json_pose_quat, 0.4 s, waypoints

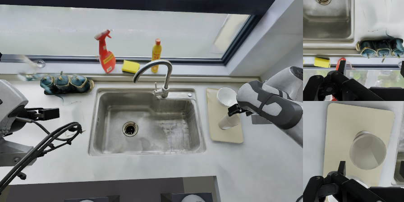R 416 -488 179, 1 0 -100, 0 100 0, 89. L 351 306 397, 48 -1 -88, 1 100 0, 89. Camera 151 1 867, 45 -8 -89, -4 -100 7
{"right": {"position": [0.416, -0.488, 0.179], "rotation": [0.003, 0.002, 1.000, 0.000], "gripper": 0.089}, "left": {"position": [0.351, 0.306, 0.397], "rotation": [0.247, 0.004, 0.969, -0.002], "gripper": 0.089}}

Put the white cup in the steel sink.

{"right": {"position": [0.414, -0.489, 0.109], "rotation": [0.000, 0.001, 1.000, 0.000]}}
